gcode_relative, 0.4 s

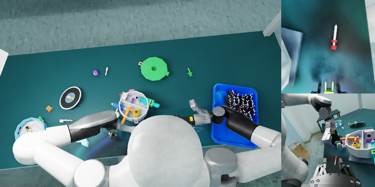R 240 -98 182, -4 99 -15, 93 -2 -36, 34. L 254 197 24, 0 2 -100, -97 23 0, 42. Camera 8 51 1260, 36 -2 -93, -9 -100 -1

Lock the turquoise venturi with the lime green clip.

T1 G91 G1 X0.0 Y0.0 Z0.0 A0.0 B0.0 C0.0 S35.2
T2 G91 G1 X0.2 Y-0.1 Z-8.6 A-0.5 B0.0 C-0.1 S0.0
